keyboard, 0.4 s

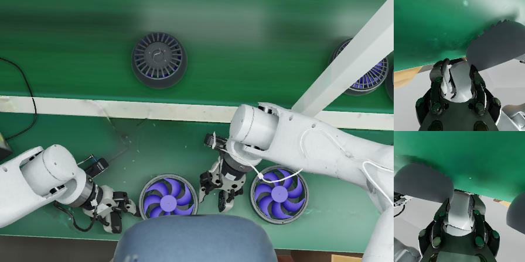R 31 1237 31, -39 72 -57, 92 31 -24, 43. L -157 1241 -5, 58 73 -37, 79 -40 46, 44. Camera 1288, 0 99 16, 100 0 0

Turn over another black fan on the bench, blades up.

R> d1 f10 w9 z2 L> a5 f10 w7 z2
